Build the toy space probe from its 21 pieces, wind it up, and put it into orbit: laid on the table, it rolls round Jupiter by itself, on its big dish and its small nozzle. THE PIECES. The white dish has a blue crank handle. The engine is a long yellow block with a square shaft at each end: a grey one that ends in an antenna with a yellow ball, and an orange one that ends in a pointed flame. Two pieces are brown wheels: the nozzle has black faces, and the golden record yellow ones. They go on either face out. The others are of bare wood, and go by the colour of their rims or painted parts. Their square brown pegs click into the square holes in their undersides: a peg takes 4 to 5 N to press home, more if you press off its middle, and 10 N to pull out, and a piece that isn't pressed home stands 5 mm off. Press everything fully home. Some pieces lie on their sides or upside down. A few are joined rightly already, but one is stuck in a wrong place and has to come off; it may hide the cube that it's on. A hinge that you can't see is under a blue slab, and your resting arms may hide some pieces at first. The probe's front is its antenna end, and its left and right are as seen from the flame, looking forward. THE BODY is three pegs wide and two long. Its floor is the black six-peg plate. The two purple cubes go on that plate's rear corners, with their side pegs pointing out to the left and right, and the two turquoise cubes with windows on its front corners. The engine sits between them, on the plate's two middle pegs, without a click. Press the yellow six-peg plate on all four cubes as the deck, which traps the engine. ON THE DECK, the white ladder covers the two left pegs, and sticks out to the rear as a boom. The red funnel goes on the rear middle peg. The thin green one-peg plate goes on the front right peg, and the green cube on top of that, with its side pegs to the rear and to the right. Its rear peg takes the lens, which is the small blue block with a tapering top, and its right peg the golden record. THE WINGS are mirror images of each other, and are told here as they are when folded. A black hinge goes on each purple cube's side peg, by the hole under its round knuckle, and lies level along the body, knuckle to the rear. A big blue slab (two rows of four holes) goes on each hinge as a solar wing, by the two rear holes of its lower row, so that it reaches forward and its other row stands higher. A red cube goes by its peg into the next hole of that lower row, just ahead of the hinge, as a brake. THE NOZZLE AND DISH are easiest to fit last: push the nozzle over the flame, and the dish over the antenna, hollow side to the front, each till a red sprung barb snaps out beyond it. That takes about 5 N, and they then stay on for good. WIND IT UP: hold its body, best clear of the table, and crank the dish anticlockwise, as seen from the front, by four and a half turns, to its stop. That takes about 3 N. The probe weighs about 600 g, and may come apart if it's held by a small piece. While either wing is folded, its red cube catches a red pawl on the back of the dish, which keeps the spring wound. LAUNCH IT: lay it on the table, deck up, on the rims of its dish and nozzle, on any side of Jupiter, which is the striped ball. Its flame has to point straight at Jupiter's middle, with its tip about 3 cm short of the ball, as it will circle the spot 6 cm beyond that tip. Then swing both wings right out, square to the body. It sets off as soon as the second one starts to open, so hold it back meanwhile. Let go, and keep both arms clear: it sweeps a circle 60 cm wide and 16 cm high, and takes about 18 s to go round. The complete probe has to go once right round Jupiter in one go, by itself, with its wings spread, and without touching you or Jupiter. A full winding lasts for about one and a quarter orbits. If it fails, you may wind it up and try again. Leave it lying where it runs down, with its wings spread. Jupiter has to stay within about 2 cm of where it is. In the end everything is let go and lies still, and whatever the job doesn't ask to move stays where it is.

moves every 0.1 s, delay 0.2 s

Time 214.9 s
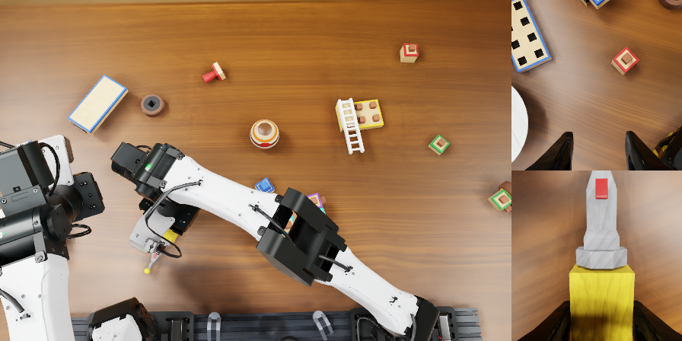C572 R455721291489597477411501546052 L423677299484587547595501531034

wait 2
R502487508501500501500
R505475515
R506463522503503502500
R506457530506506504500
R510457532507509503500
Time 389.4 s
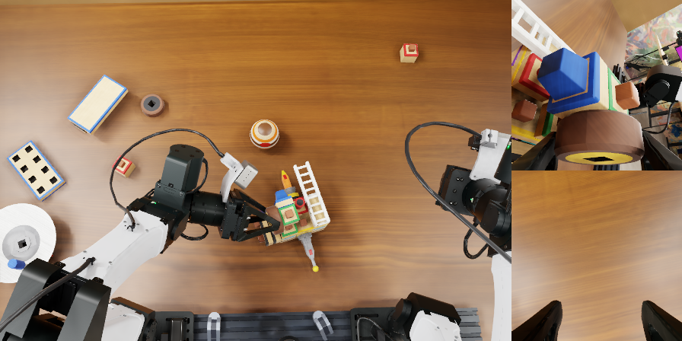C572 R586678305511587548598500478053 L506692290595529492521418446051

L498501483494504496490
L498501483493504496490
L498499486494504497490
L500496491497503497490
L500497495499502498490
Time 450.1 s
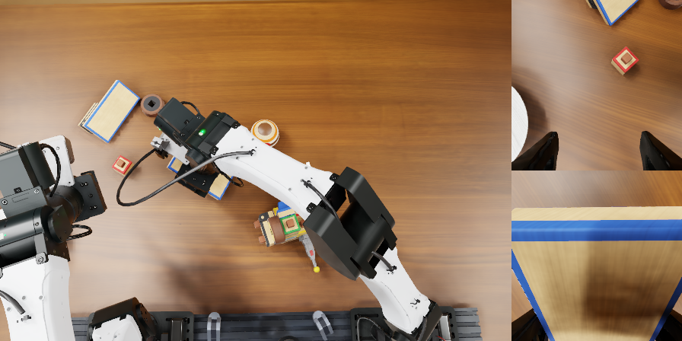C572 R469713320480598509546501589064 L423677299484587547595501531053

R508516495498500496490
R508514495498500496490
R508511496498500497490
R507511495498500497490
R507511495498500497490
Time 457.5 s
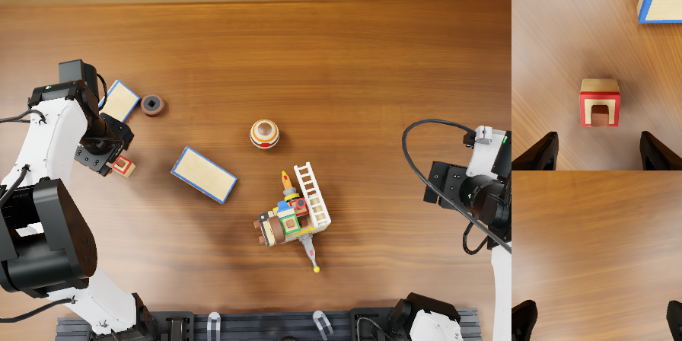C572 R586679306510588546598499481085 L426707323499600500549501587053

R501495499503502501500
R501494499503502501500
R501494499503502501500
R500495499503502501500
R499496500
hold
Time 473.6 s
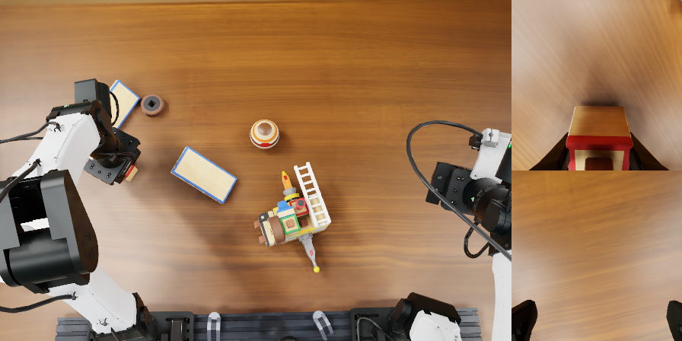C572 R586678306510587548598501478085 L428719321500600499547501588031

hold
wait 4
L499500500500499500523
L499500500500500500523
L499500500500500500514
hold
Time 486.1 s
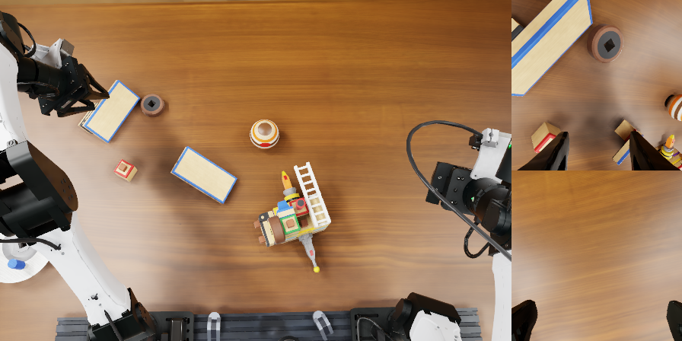C572 R586678306510587548598501478085 L420690348550585517580447528040

L494506527527517486500
L492509525528515486500
L492508524528513487500
L496500519523510489500
L496497517522508491500
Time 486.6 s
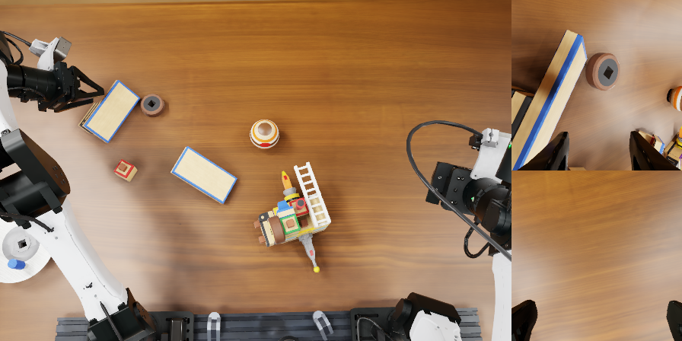C572 R586678306510587548598501478085 L414699355566572524574433499040

L496495517522506492500
L495496516520505492500
L495497514518504492500
L497494513515503494500
L499491511513502494500
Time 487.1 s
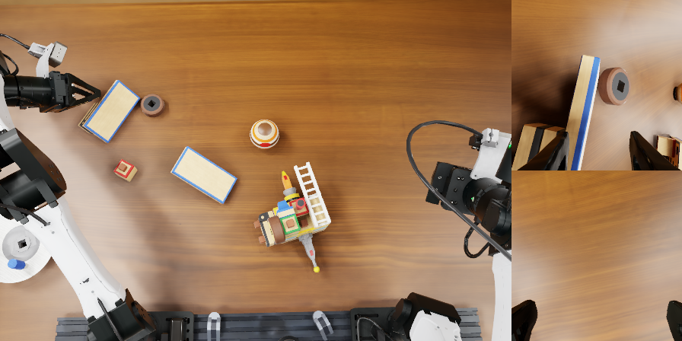C572 R586678306510587548598501478085 L411705358572562531569430481040

L500489511513501495500
L499491511512501495500
L498493509511501494500
L498496509511501494500
L499494508510500494500
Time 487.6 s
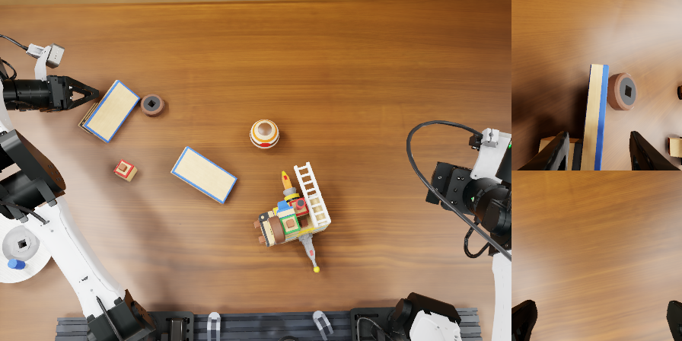C572 R586678306510587548598501478085 L409707359574558534567431472040

L500489508509500495500
L501487508508499496500
L501488509507499496500
L502488507505499496500
L502488506505499496500
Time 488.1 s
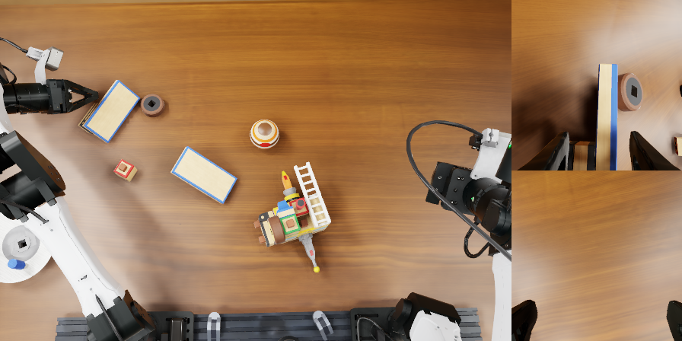C572 R586678306510587548598501478085 L409708360575556535565431469040

L501489506505499497500
L501492504503499497500
L500494503
L500497502
hold
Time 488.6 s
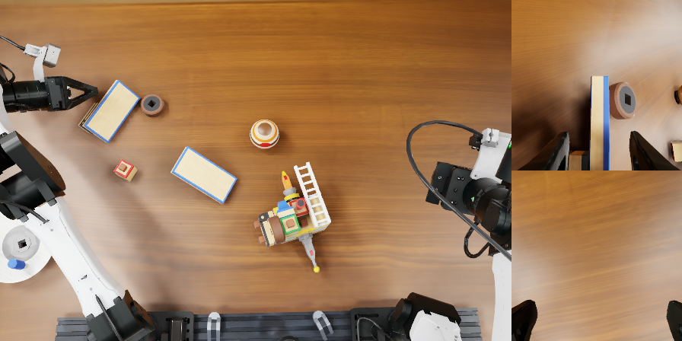C572 R586678306510587548598501478085 L409705361577551538563430466040

L500503499
L500503499
L500502499
hold
hold
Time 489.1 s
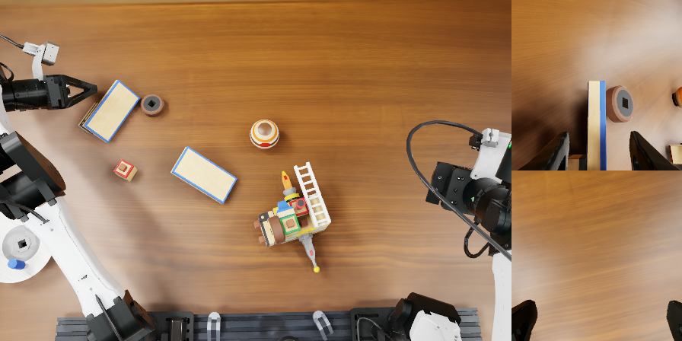C572 R586678306510587548598501478085 L409705362577551539563430466040

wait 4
L513504502498501500500
L524506505497502500500
L525502504496502499500
L526493506
L523490509
L521491507
L519488505
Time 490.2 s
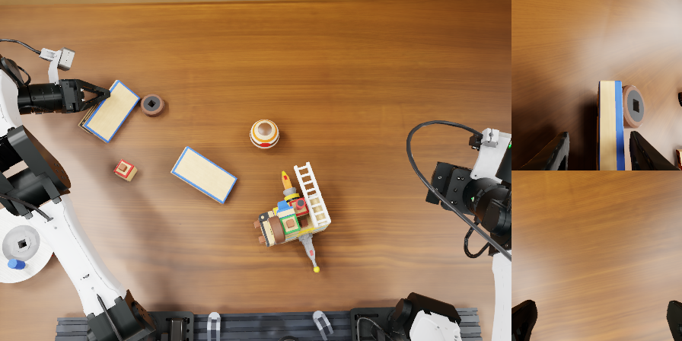C572 R586678306510587548598501478085 L415713363578551536562428467040

L516486504
L515487503
L514487504
L513486503
L508487502
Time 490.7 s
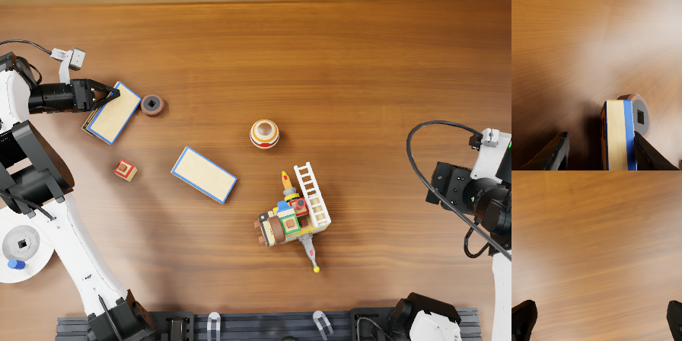C572 R586678306510587548598501478085 L418715365578551536562428468040

L504487502501500502500
L500488502503500502500
L498490502503500502500
L500489502502500502500
L501489502502501502500
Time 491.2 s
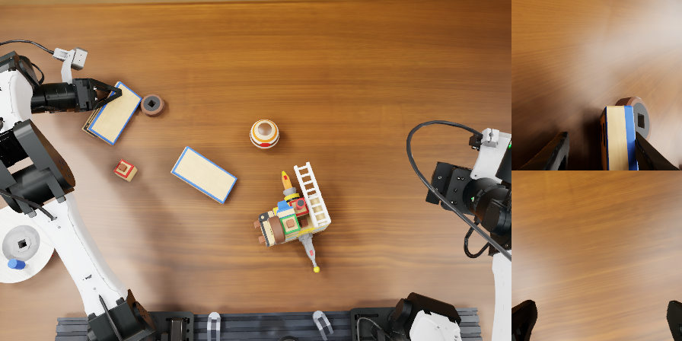C572 R586678306510587548598501478085 L419715365578551536561428469040

L501489502502501502500
L501489502503500503500
L500489503503500503500
L501489501
L501490501
L501490501
L501491501
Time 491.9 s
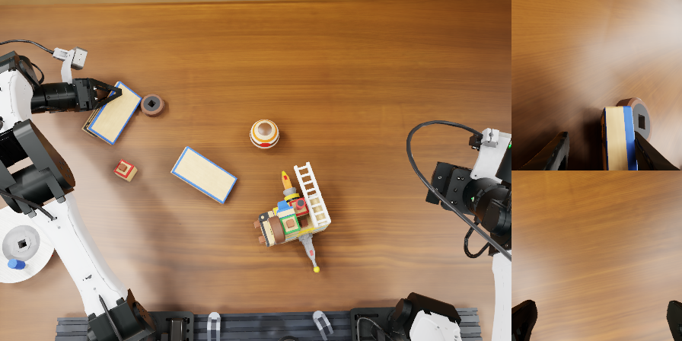C572 R586678306510587548598501478085 L419715365578551537562428468040

L501493501
L501498500
hold
hold
hold
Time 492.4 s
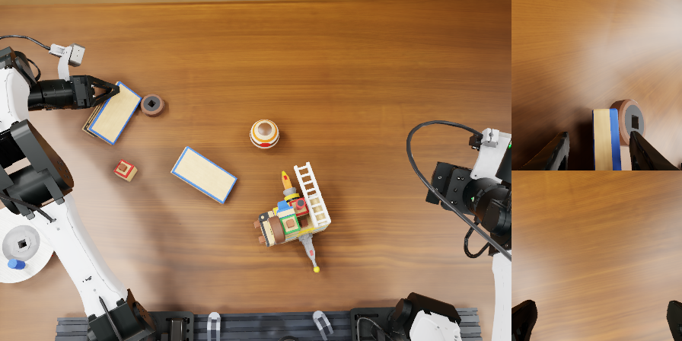C572 R586678306510587548598501478085 L418713365577552538563430467040

L500500500500501499468
L500500500500501499468
L499502502501500500486
L499504503502501502492
L499504502501501501492
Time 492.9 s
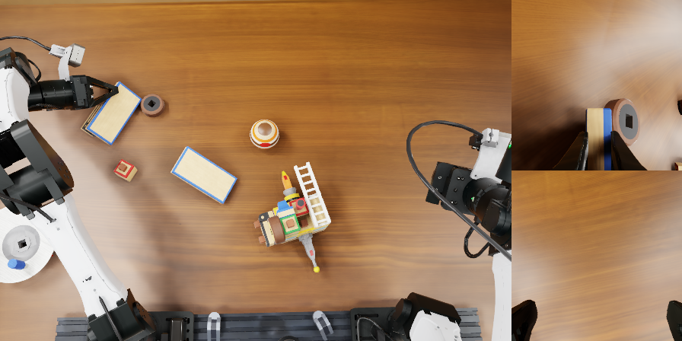C572 R586678306510587548598501478085 L419712365578551537562428468016

L499504501501501501492
L499504501
L500504501
L500503501
L500504500
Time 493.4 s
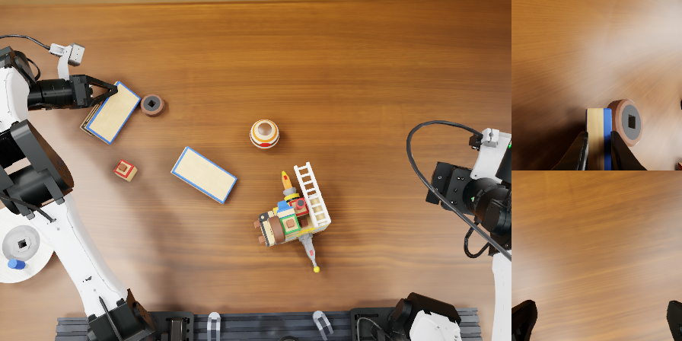C572 R586678306510587548598501478085 L418712365577552538563430467016

L501504499
L501504499
L501504499
L501504499
L501504499
L502504499
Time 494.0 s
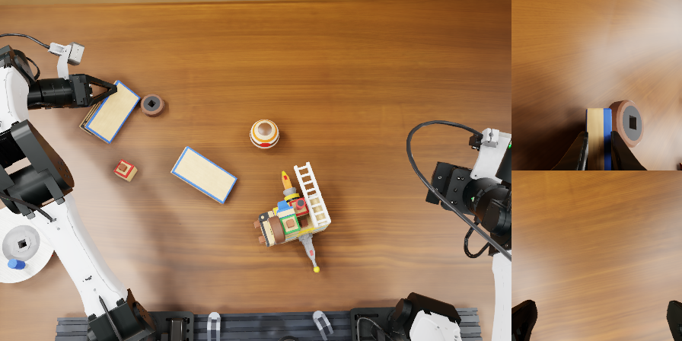C572 R586678306510587548598501478085 L418712366577552538563430467016

L501503499
L501503499
L501503499
L501504499
L501504499
R496503513505502505493 L503489499
R492505527510504511493 L506475500
R487510533512506517489 L518472507496499503490
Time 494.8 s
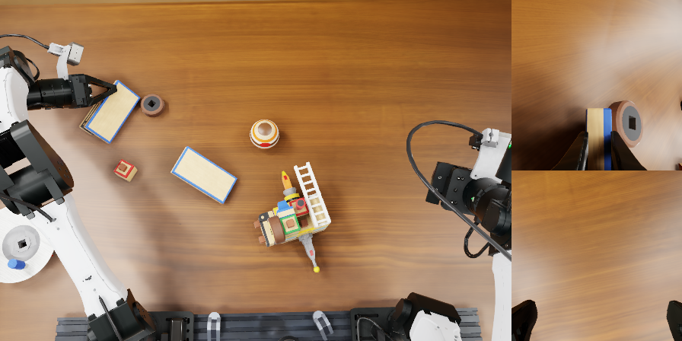C572 R587677307511586551598501478083 L418711366577551538563430467015

R481518529510505522493 L530470515494497507490
R482517517505504519500 L526469514495496506490
R482515512503502518493 L531469512493494505490
R483512514504502517493 L531469512493492503490
R482512516506501518500 L533468514493489503490
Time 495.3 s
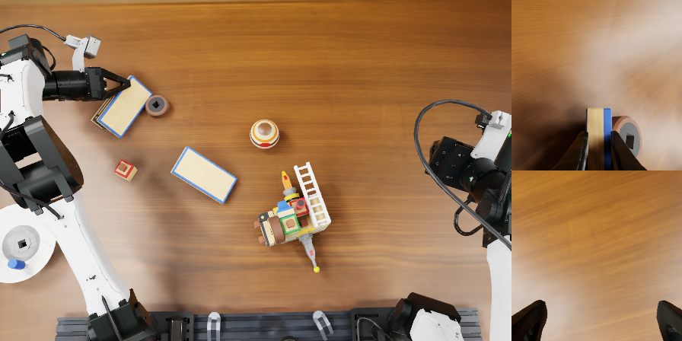C572 R584677320501576565594521473069 L428711370576555534565432467015

R484513509502501515500 L527469509493491502490
R483514508502500515494 L531468507492490500490
R483512511503500516494 L533468509495489499490
R481513513504499518500 L536466510495487499490
R482513507501499515500 L530466505494490498490
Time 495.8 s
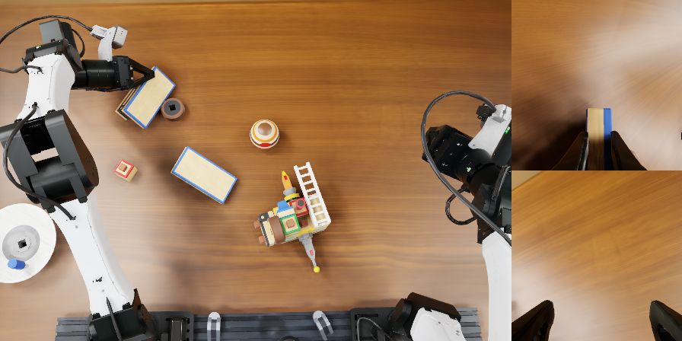C572 R581677327492568573589538474061 L440711376572559538569433472015

R481513505501498515494 L532465503494489496490
R480511507503498516494 L532461505498488496490
R478511509503498518500 L536460504497487495490
R481513504500497515500 L529459501497489495490
R480513503500497516495 L531458499497490493490
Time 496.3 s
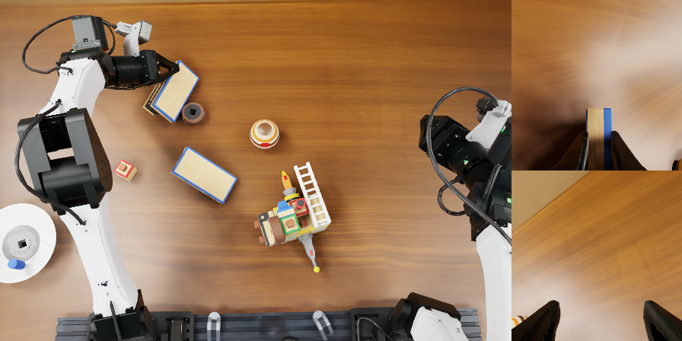C572 R577678333483558579582554478056 L454711379570558541569431479015

R479511504501496517495 L532458498498489492490
R477512505501496519500 L536456498498488491490
R480512501499496515500 L529458497497490493490
R479512499499495516495 L531457494497490491490
R478510500500494516495 L530455493499489490490
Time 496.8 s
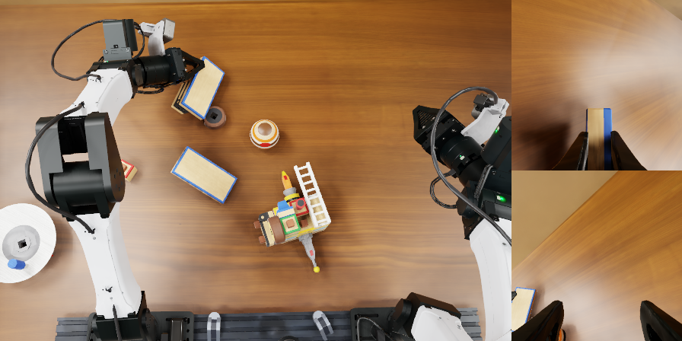C572 R573678337473550582572568483052 L470708379572554544565426484016

R476511501500494518500 L533453491498488489490
R479513498498494515500 L525455493497490490490
R479512495497494516495 L527455490497490489490
R478510495499493516500 L528454488499490487490
R475510495499492518500 L530452485498489486490
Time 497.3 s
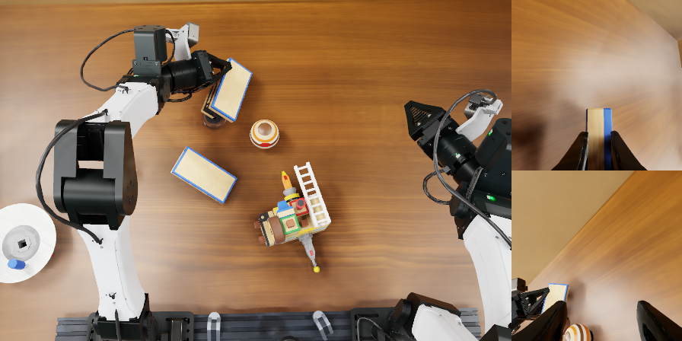C572 R568677339463540584561578490045 L483704376574547548559420487016

R478513494497492515500 L524455488497491488490
R478513491496491515495 L523455485496491487490
R477510490497491516495 L523454483498491485490
R475510489497490517500 L526453478497491483490
R478512489495491514500 L521457482496493485490
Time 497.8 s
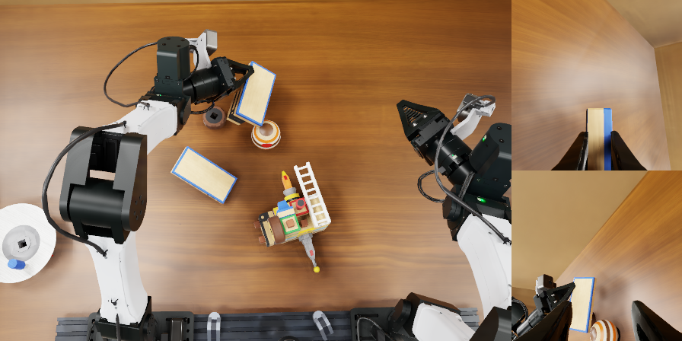C572 R563676340452528583549587499039 L495699370576537552549414490016

R478512487494490514500 L519457480495493484490
R477510486496489515500 L518455478497493483490
R474510484496488516500 L520453474496493481490
R478513485494489513500 L516457480496494484490
R477512482493488513500 L515458477495495483490
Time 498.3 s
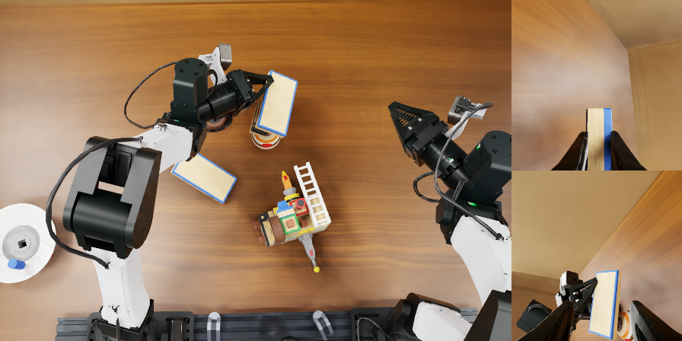C572 R558675338441517579534594506039 L506694360581525553535407492016

R477510480494487513500 L513457474495496481490
R474510477493486515500 L515455468494496479490
R471512471491483516500 L516455463493498478490
R469513466490480517500 L513457463492498477490
R473513470489483514500 L506462474492498481490
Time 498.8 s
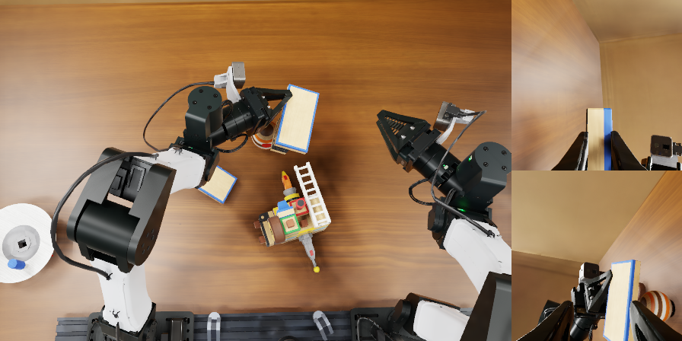C572 R551675333429507571520597510039 L515688348585512551517402494016

R475515469487483512500 L500468487493496487490
R477512469489484510500 L496470497496495490490
R478511470490484509500 L495468500499495492490
R480512473490486508500 L495468501500496493490
R485511480490490506500 L496469500500496493490
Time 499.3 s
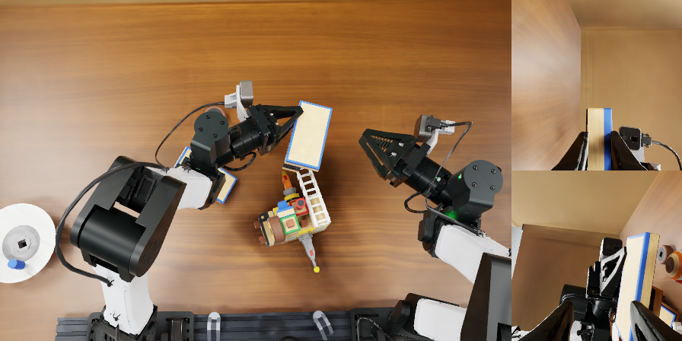C572 R543676323417500556506599508039 L518686341587506550506400501016

R486511487491493504500 L496469500500496494490
R486509492493495503500 L496472500501497495490
R486509494495496502500 L497480500501498496490
R487508497495497502500 L499491500
R488507498496498501500
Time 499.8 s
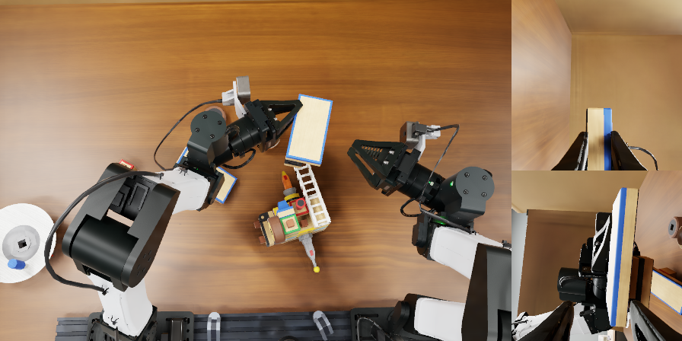C572 R539677320413499549501600504039 L517679341585501552501400500016

R489506500496499501500
R491505502
R495505502497501501500 L500498499
R497505502497501501500
R498505502
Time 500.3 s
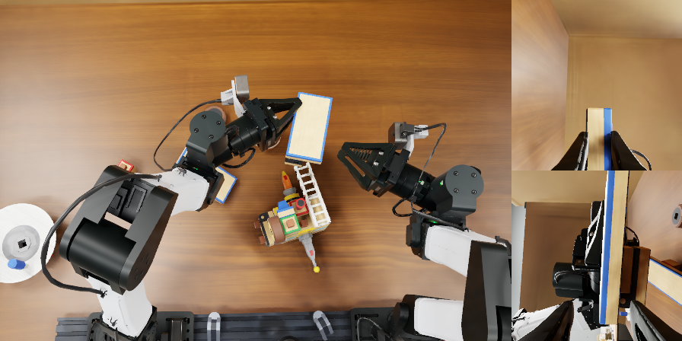C572 R535677319411499546500600502039 L517679341585501553500400501016

R498503501
R498503501
R498502500
R499502500
hold
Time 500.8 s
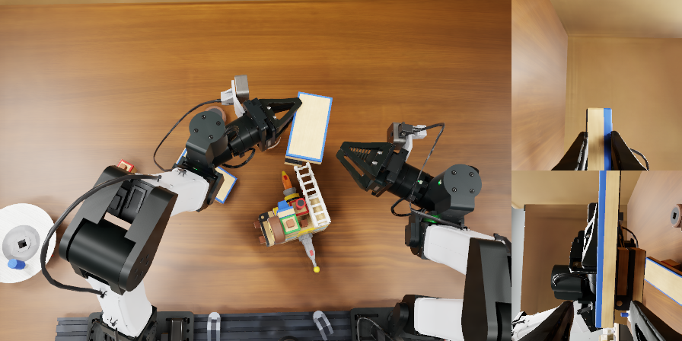C572 R535678320411500546500600500039 L517678341585501553500400501016

hold
hold
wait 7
R492503503
R485504507500500499500
R488504507
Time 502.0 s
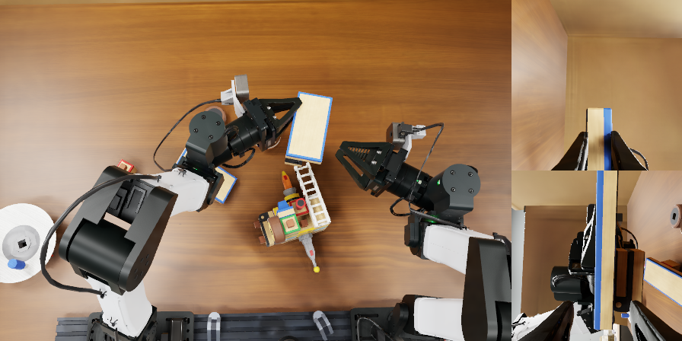C572 R534678320411500546499600500039 L517678341585501553500400501016

R491500510502502498500
R491499512502503498500
R491497512503502499500
R493495514503502499500
R494493514504502499500
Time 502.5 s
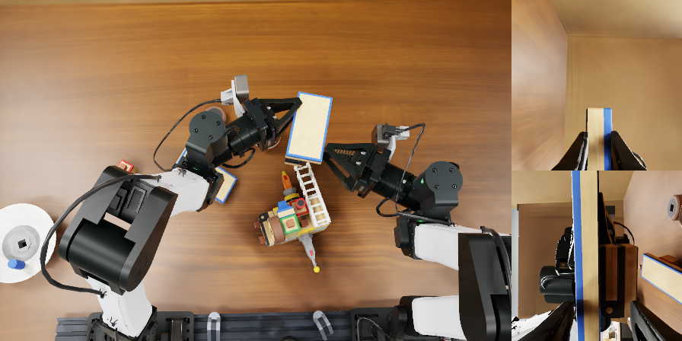C572 R528682320411502545500600496039 L517678341585501553500400501016

R493493513504502499500
R495494512503502499500
R496493512503502499500
R495492513504501499500
R496491511504501500500
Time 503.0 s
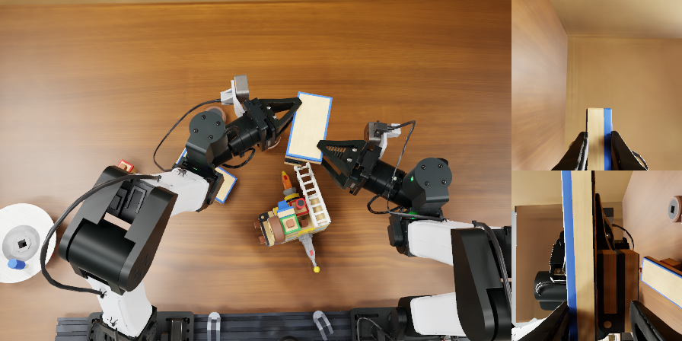C572 R525682322411502546500600495039 L517678341585501553500400501016

R498491510503501500500
R500491509503501500500
R500490508504501500500
R500491508503500500500
R500491507503500500500
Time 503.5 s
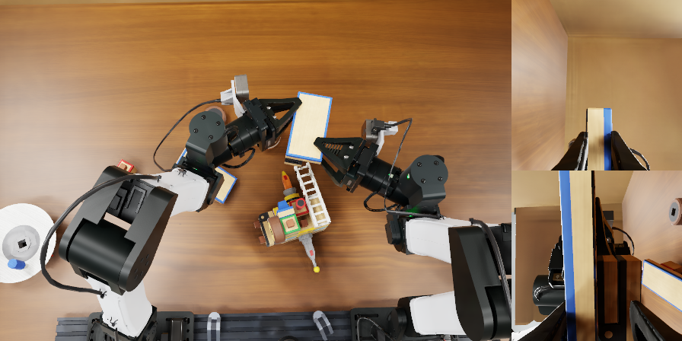C572 R524682323412503547501600496039 L517678341585501553500400501016

R500491507503500500500
R500493505
R500496503
R500497501
R500498500
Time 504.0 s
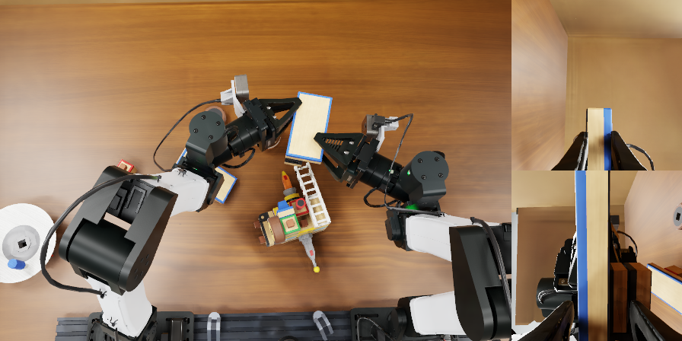C572 R524680325412502547500600497039 L517678341585501553500400501016

hold
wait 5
R500498500501500500469
R500499500501500500469
R500499500501500500487
R500501500500500500492
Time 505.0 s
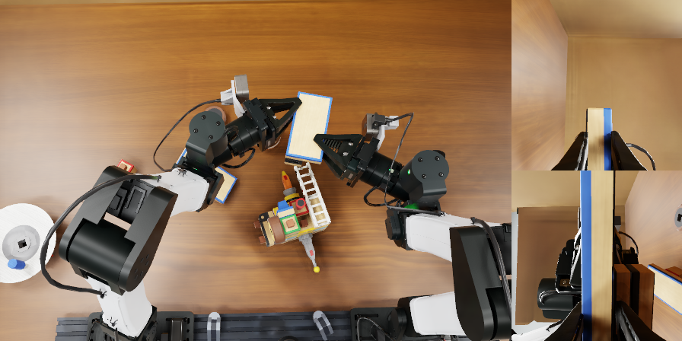C572 R524679325412501547500600498016 L517678341585501553501400500016

R500501500500500500492
R500501500500500500492
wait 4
L500500500500500500523
L500500500499500500523
L500501500499500500515
hold
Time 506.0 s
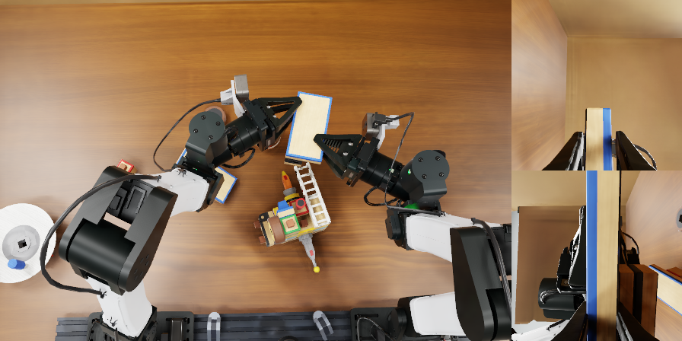C572 R524679325412501547500600499016 L517678341585500553500400500037

L500503500
L500503500
L489503495500501501500
L477503490500502501500
L465505491501499505500
L456506498502494509500
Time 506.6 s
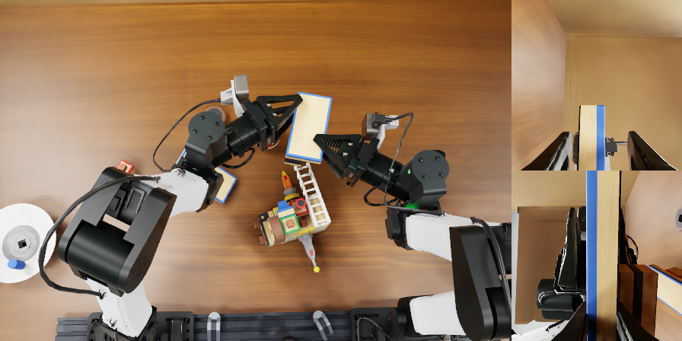C572 R524679325412501547500600499016 L515678339585500552500400501037

L468505500503495508500
L470501509506492510500
L469502517506489512500
L469500520507488512500
L463497522508486514500
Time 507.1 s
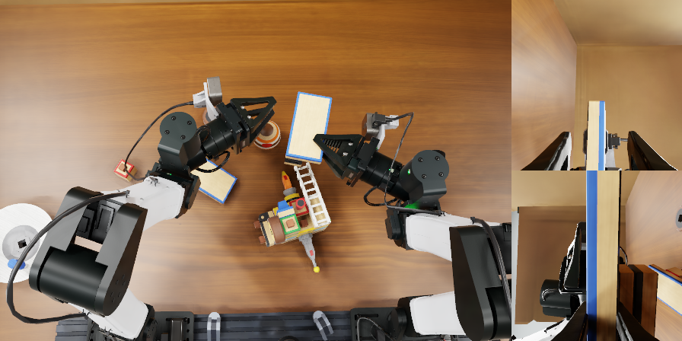C572 R524679325412501547500600499016 L502678340581509558509400502037

L458498524507484517500
L463494522509486515500
L461490521510486517500
L456493519508486520500
L461492518508488517500
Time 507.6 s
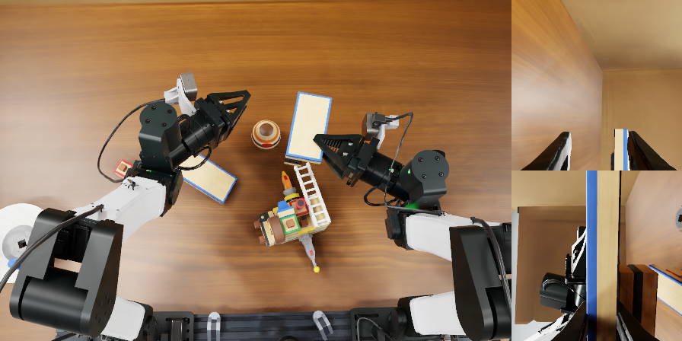C572 R524679325412501547500600499016 L490680344570521569526403503037

L459490516508488519500
L456494512505488521500
L461493511506490518500
L459488511507491519500
L455491507504491522500
